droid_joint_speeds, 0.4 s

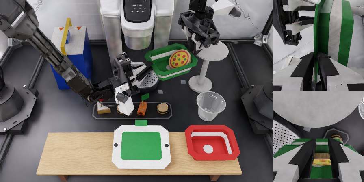R joints -23 -9 21 0 79 133, 110 -179 203, -1 -1 -100, -91 -42 1, 17. L joints -6 25 38 150 77 -76, 60 -33 186, 41 -89 19, 7 -18 -98, 4. Camera -497 0 668, 68 1 -74, 0 -100 -1

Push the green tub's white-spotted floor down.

[0.07, 0.08, -0.09, 0.00, 0.01, 0.07, 0.70, 0.00, 0.00, 0.00, 0.00, 0.00, 0.00, 1.00]
